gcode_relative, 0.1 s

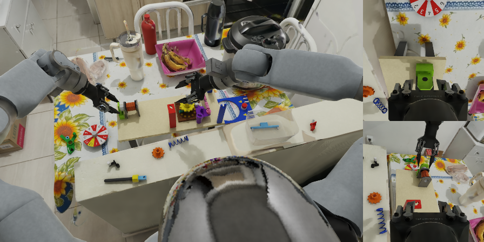R 520 -67 343, 37 61 -70, 93 -20 32, 52. L 605 160 230, -2 -51 -86, 100 -5 0, 53. Camera 4 48 1019, 51 -13 -85, -25 -97 0

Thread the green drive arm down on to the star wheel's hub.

T1 G91 G1 X0.0 Y0.0 Z0.0 A0.0 B0.0 C0.0 S52.1
T2 G91 G1 X-0.1 Y3.1 Z5.1 A0.0 B0.0 C0.0 S53.5
